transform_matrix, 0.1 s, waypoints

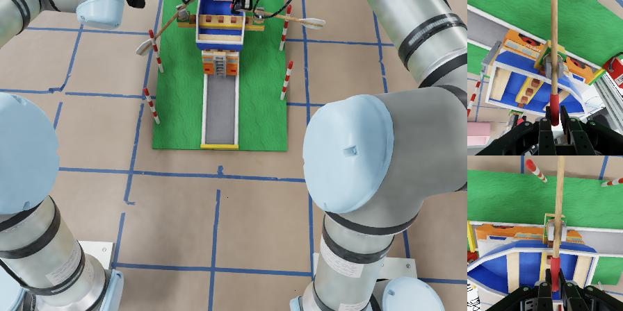R 658 -25 256, 10 24 -96, -99 -9 -12, 13. L 682 67 279, 39 -50 -77, 87 48 13, 18. Camera -4 -44 900, 39 1 -92, 5 -100 1
right matrix: 0.116 -0.988 0.097 0.658 -0.965 -0.089 0.245 -0.025 -0.233 -0.122 -0.965 0.256; gripper: 0.013
left matrix: -0.302 0.869 0.392 0.682 0.724 0.477 -0.499 0.067 -0.621 0.133 -0.773 0.279; gripper: 0.018

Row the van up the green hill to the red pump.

right matrix: 0.170 -0.981 0.090 0.655 -0.980 -0.159 0.124 -0.023 -0.107 -0.110 -0.988 0.247; gripper: 0.000
left matrix: -0.298 0.873 0.387 0.682 0.726 0.470 -0.502 0.067 -0.620 0.132 -0.773 0.279
